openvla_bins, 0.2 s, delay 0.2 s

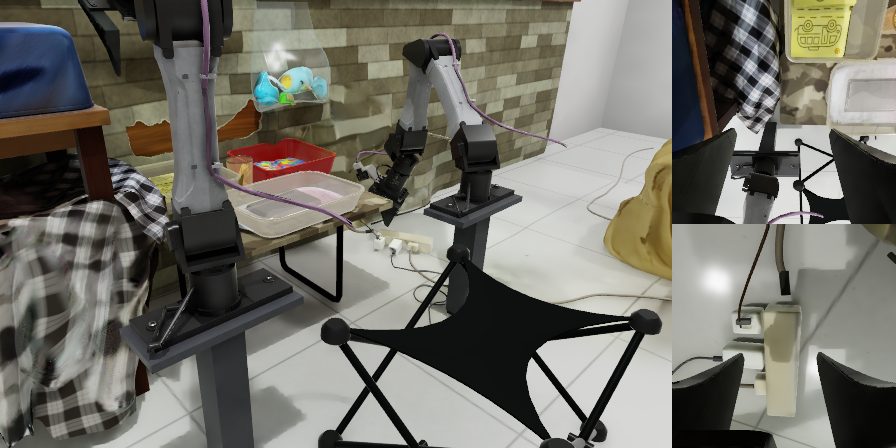R 155 -21 1462, -40 78 49, 34 -36 87, 69. L -302 -254 787, -30 68 67, 74 -27 61, 87. Camera 655, 1 -92 -40

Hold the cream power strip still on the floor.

129 140 133 128 129 128 201 128 128 128 128 128 128 255
